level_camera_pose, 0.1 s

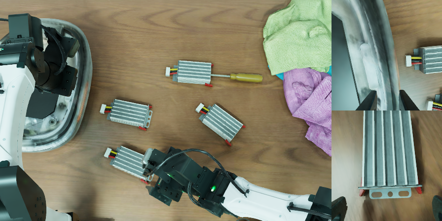R -17 868 133, -59 76 26, 42 1 91, 83. L -235 741 332, 15 95 27, 96 -7 -28, 21. Camera 906, 1 94 33, 100 -1 0
R496717283441576526542501591083 L441685333515595527596493472021

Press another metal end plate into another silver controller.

R496717283441576526542501591084 L434687338508598521594499466022
